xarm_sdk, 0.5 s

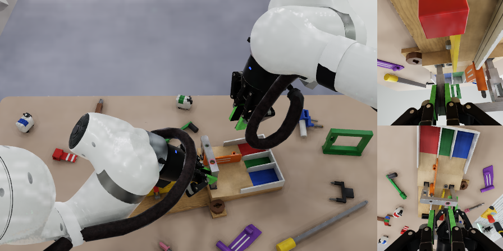R 488 -70 217, -11 27 -96, -93 -37 1, 24. L 422 -8 89, 15 -69 -71, 98 21 1, 14. Camera -13 47 836, 62 -1 -79, -2 -100 0
right.set_servo_cartesian([487.6, -69.7, 217.2, 179.6, 16.9, -68.3])
right.set_gripper_position(231)
left.set_servo_cartesian([422.0, -7.5, 89.4, 179.3, 44.9, 101.5])
left.set_gripper_position(139)

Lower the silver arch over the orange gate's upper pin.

right.set_servo_cartesian([487.3, -69.8, 217.0, 179.6, 17.0, -68.2])
right.set_gripper_position(234)
left.set_servo_cartesian([422.0, -7.1, 71.7, 179.5, 44.7, 101.6])
left.set_gripper_position(3)
